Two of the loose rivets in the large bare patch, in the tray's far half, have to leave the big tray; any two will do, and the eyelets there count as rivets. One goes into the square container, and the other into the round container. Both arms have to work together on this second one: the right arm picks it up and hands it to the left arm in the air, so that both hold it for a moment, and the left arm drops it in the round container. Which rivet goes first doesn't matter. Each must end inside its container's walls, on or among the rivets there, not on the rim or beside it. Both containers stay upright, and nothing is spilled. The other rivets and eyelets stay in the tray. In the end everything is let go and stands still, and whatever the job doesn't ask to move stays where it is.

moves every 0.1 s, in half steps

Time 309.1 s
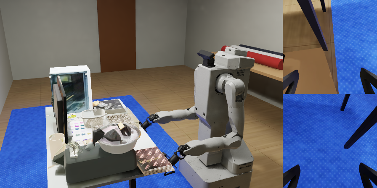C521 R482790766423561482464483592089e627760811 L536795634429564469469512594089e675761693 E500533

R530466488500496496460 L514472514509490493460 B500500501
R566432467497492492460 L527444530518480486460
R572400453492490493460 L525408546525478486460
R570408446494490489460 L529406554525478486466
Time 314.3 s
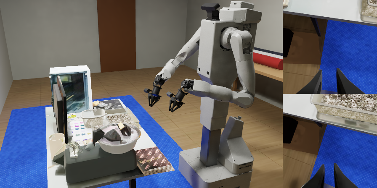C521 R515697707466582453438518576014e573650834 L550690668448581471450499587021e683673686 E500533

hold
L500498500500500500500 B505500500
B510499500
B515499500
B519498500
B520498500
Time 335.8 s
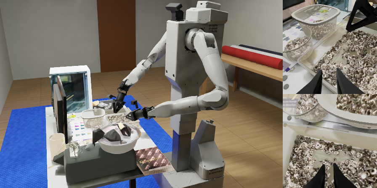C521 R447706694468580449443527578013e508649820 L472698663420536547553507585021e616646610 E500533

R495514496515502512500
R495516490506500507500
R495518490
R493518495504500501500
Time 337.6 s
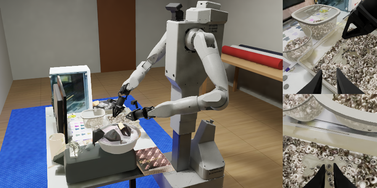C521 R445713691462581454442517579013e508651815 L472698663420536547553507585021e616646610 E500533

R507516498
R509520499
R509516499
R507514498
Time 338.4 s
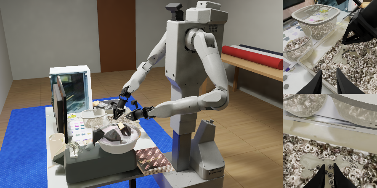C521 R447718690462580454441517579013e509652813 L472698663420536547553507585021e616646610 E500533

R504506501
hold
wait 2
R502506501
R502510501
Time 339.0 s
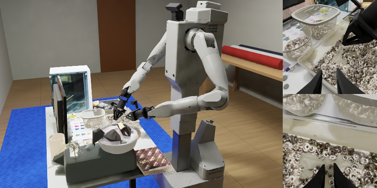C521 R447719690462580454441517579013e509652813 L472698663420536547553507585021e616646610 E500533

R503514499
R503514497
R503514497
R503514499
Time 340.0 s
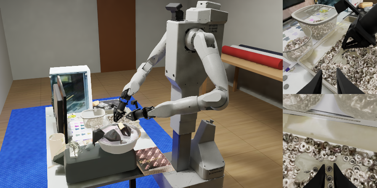C521 R447723690462580454442517579013e510653812 L472698663420536547553507585021e616646610 E500533

R501510496
R501506498
R499502497
R500504500
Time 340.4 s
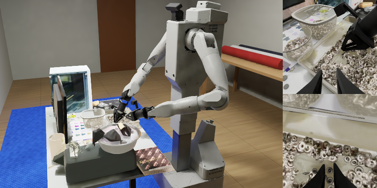C521 R447725690462580454442517579013e510654811 L472698663420536547553507585021e616646610 E500533

hold
R502502501
R500502500
R502504501
R501504503
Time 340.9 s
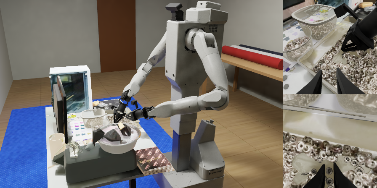C521 R447725690462580454442517579013e510654811 L472698663420536547553507585021e616646610 E500533

R503504503
R503504503
R500500500
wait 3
R500500500500500500494
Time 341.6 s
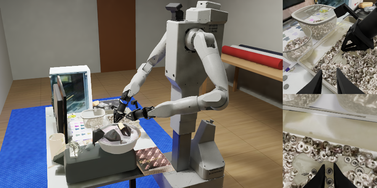C521 R447725689462580454441518579012e510654811 L472698663420536547553507585021e616646610 E500533

R500500500500500500494
hold
hold
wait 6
R499470502498500499500 L497500501499506504500
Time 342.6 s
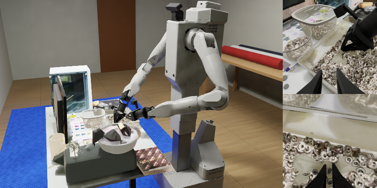C521 R447725689462580454441518579009e510654811 L472698663420536547553507585021e616646610 E500533

R502440501495500496500 L496500500500510506500
R504420501493500495500 L493500497499510508500
R496440500 L494500498499506504500
R499456502487498491500 L494500504499510504500
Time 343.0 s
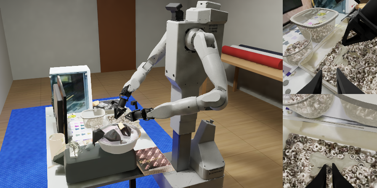C521 R449715688465579449442524578009e510652814 L471698662421533552558510581021e615646609 E500533

R505452498477498481500 L493500506499514508500
R508452501473498477500e513494528 L489500502498514510500
R504456501470498478500e516498525 L489502502498516510500
R513468499471498476500 L488502504498516510500
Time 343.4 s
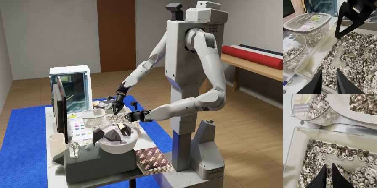C521 R449706687478572434447548570009e511652818 L470698663426529560565515574021e611647609 E500533

R517474500471498476500 L487502501498516510500
R516476498471498476500 L488500504498516510500
R511474500471498476500 L488500504498516510500
R506472500473498477500 L486498508498516510500
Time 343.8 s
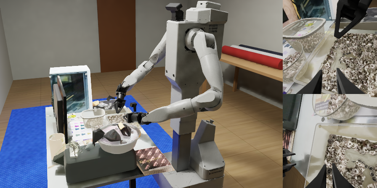C521 R454701685492558419456571555009e513652821 L468699664431525568572520566021e606648610 E500533

R504470501473498477500 L486498509498516510500
R507470498471498476500 L483496515498516510500
R509472499471498476500 L479494520498516510500
R509476499474498479500 L478488530499512508500
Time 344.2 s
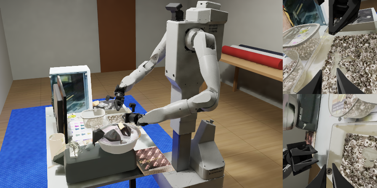C521 R455696685502541409469587539009e514652822 L465699667437522575578525558021e601649611 E500533

R509478499477500482500 L476482534500508506500
R507480498482500485500 L483484534500506504500
R505486498490498492500 L490490522
R506486496491498495500 L494492517
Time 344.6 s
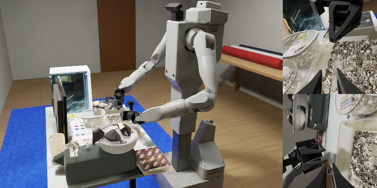C521 R456694685505532405476593530009e516653822 L462697672439520577579527556021e597650613 E500533

R504482495490500494500 L494492517
R503482497488500491500 L494492517
R505486498490498492500e490490503 L493490519
R503488497492498493500e488488504 L493488519
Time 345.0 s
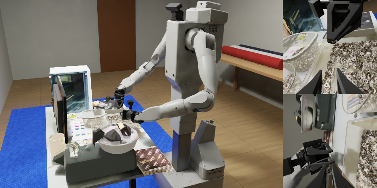C521 R457692684507524403482596523009e516653821 L461696674439520577579527555021e596651614 E500533

R500486500493500495500 L493490519
R496482500491500496500 L494492517
R495484502494500498500 L496492511
R497492501 L498494506
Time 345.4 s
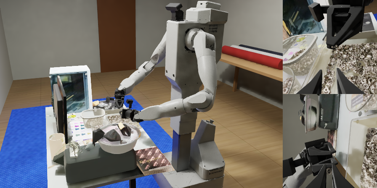C521 R457691684508520402485597519009e515653821 L461695676439520577579527555021e595651615 E500533

R500492500 L499496504e503504508
R500492500 Le503504508
R500492500 L500498504
R500494500 L505502504
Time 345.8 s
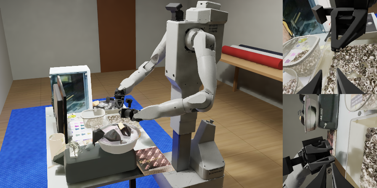C521 R457691684508520402485597519009e515653821 L459694676439520577578528555021e595652615 E500533

R500494500 L505502504
R500496500
hold
hold
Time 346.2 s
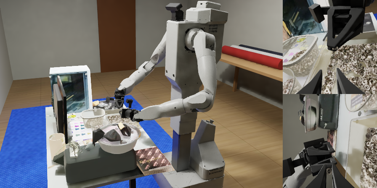C521 R457691684508520402485597519009e515653821 L460695676439520577579528555021e595652615 E500533

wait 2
L499494513
L497492525
L497490529
L497490525
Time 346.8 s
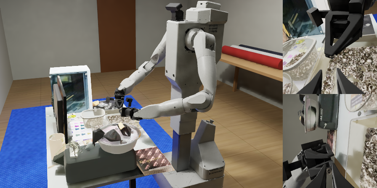C521 R457691684508520402485597519009e515653821 L460693680439520577579528555021e595653616 E500533

L499494519
L499496515
L497496514
L492494514
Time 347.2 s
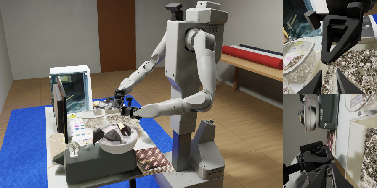C521 R457691684508520402485597519009e515653821 L459693683439520577579527555021e595653617 E500533

L491492513
L493492508
L495494502
L496496499
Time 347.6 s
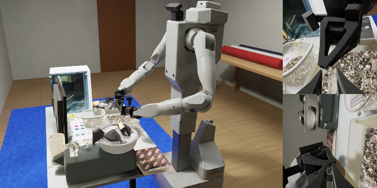C521 R457691684508520402485597519009e515653821 L459693684440520577579527555021e594654618 E500533

L496496499
L496496499
L496496499
L496496499
L498496499
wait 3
L497498501
L495494502
L497494503
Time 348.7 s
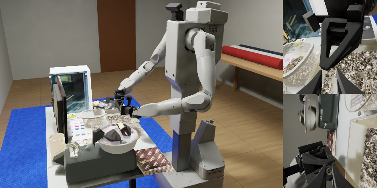C521 R457691684508520402485597519009e515653821 L458693684439520577579527555021e594654618 E500533

L497496501
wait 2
L499496502
hold
L500498500500500500486
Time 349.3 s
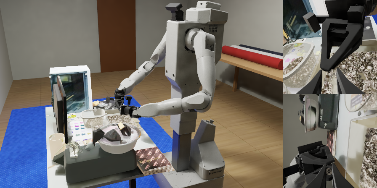C521 R457691684508520402485597519009e515653821 L458692685439520577579527555017e593654618 E500533

L500498500500500500486
L500498500500500500494
hold
hold
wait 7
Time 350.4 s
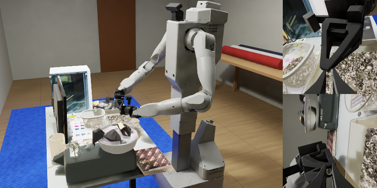C521 R457691684508520402485597519009e515653821 L458692685440520577579527555009e593654618 E500533

R500498500500500500511
R500498500500500500511
R498498499500500500509
hold
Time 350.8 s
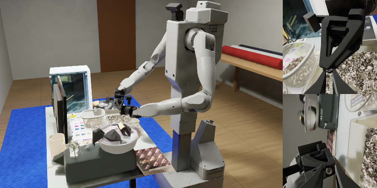C521 R457691684508520402485597519019e515653822 L458692685439520577579527555009e594654618 E500533

hold
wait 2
R491492513500496504500 L514508475497498497500
R479486526503492510500 L526518450494496493500
R473482530502490511500 L532524439495496492500
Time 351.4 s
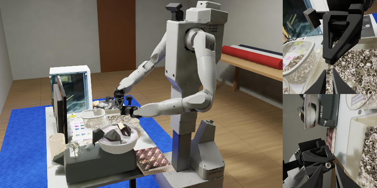C521 R456690686512521403481596519019e513651822 L460693681439522576579528555009e595652616 E500533

R475488520504486519500 L510518435488492482500
R488500508507480526500e452464503 L488508442483490472500
R495506502508476529500e446460496 L473490447479488471500
R491502501506476528500 L459468450479488477500
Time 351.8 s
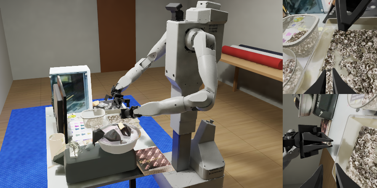C521 R457692688523528407463591519019e505645823 L459697670440543568579518558009e595648611 E500533

R485496499506478528500 L457470449479488477500
R485498499506478530500 L462480449480488473500
R491500496506476530500 L462484453480488473500
R495506496506476528500e456466487 L460486459480488473500
